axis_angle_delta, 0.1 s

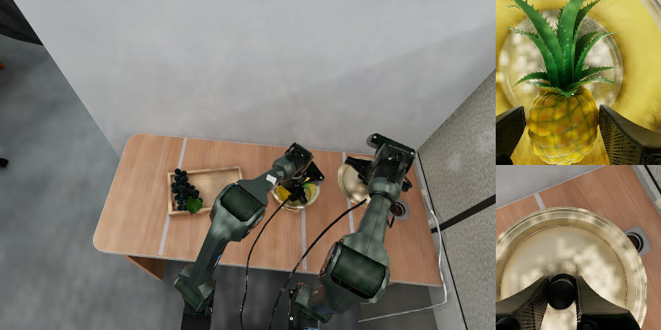R 334 -300 198, 33 -15 -93, -41 -91 0, 22. L 340 -86 41, -1 0 -100, -83 -56 1, 66. Camera -90 25 931, 50 3 -86, 10 -99 3

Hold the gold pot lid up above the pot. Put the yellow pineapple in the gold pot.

right position: 0.0 0.0 0.0; gripper: 0.5
left position: 0.0 0.0 2.7; rotation: -0.60 -0.79 0.11 4.0; gripper: 6.4
